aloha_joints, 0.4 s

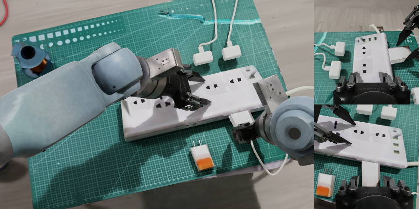R joints -6 37 -71 108 109 -21 51, 362 -181 41, 26 6 -96, 22 -98 0, 55. L joints -4 -70 75 -68 -47 14 26, 457 -109 48, 2 -63 -78, -100 -3 0, 50. Camera 137 65 1088, 29 -6 -96, -20 -98 0
[-0.071, -1.216, 1.301, -1.185, -0.817, 0.240, 0.457, 0.48, -0.098, 0.648, -1.231, 1.888, 1.897, -0.360, 0.890, 0.53]

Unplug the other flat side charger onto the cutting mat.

[-0.075, -1.218, 1.299, -1.189, -0.819, 0.249, 0.455, 0.48, -0.110, 0.659, -1.237, 1.867, 1.885, -0.350, 0.880, 0.54]
